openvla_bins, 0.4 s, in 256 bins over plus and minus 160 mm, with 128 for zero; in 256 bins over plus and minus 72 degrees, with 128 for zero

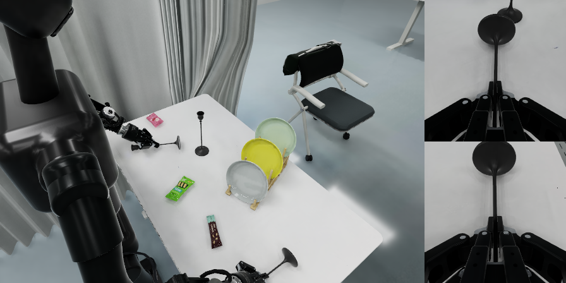R 163 429 822, 64 20 74, 53 58 -62, 7. L -270 17 1259, 76 42 50, 10 68 -72, 7. Camera 901, 0 -73 -68

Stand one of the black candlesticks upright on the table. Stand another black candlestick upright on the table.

130 106 110 120 127 124 0 129 112 114 134 130 135 0
